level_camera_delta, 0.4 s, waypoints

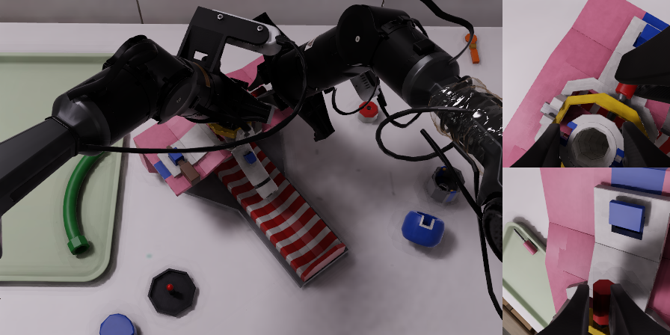R 2 718 448, -53 82 22, 51 51 -69, 11. L -47 695 425, 23 87 43, 93 -5 -38, 34. Camera 864, -1 90 43, 100 1 0

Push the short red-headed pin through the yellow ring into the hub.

R490500492500500500489 L500500500500500500490
